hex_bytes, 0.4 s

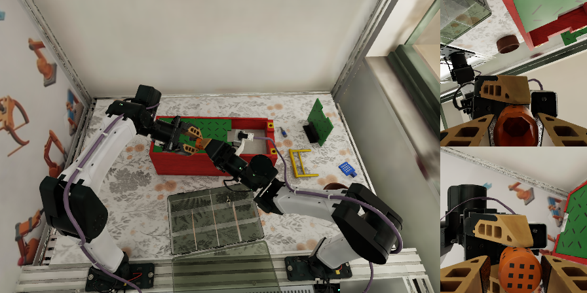R -36 619 409, -79 -12 60, 10 94 32, 40. L -60 624 415, 87 48 -5, 23 -33 91, 31. Camera 879, 1 84 54, 100 -1 0

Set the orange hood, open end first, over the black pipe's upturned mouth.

80581C8027E680E800FFF7E98037F97FB7F0805FFF
